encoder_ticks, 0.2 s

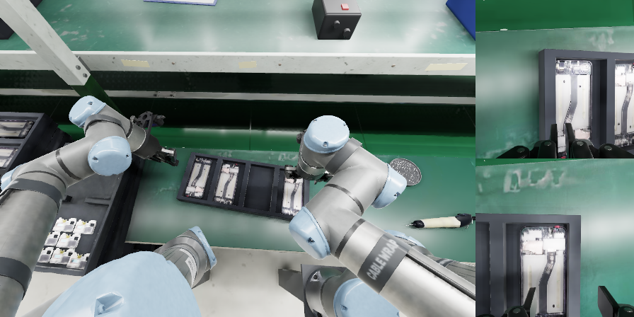R joints -46 -69 -136 -67 81 50, 330 -191 133, 7 -14 -99, -11 -99 13, 61. L joints -55 -77 -132 -71 72 42, 376 264 132, 5 -35 -94, -12 -93 34, 11. Camera 80 -2 762, 45 6 -89, 6 -100 -3
1529,1264,497,1282,2973,2619,61,1418,1171,551,1242,2863,2526,11

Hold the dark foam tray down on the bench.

1560,1145,469,1371,3009,2670,59,1394,1054,531,1303,2858,2527,0
